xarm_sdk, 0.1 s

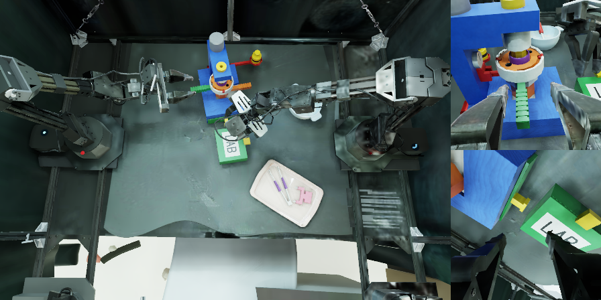R 47 -11 94, 0 51 -86, -73 -58 -35, 50. L 141 122 165, 20 -96 -17, -98 -20 -4, 41. Camera -300 20 983, 27 -1 -96, 1 -100 1
right.set_servo_cartesian([46.6, -10.6, 93.7, -157.8, 22.1, -42.6])
right.set_gripper_position(658)
left.set_servo_cartesian([140.5, 122.0, 164.5, -166.1, -79.9, -92.3])
left.set_gripper_position(538)

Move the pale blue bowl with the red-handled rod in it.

right.set_servo_cartesian([74.4, -21.9, 104.1, -157.9, 18.1, -38.8])
right.set_gripper_position(603)
left.set_servo_cartesian([151.6, 136.4, 131.8, -176.0, -76.0, -82.2])
left.set_gripper_position(528)
